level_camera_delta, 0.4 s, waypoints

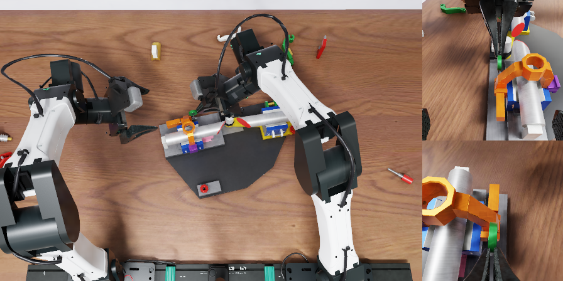R -22 808 356, -75 63 -20, -27 -2 96, 5. L -145 755 333, 84 48 23, 24 4 -97, 94. Camera 908, 0 95 32, 100 0 0

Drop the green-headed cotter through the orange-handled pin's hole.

R500507499500500500495 L500500500500500500501
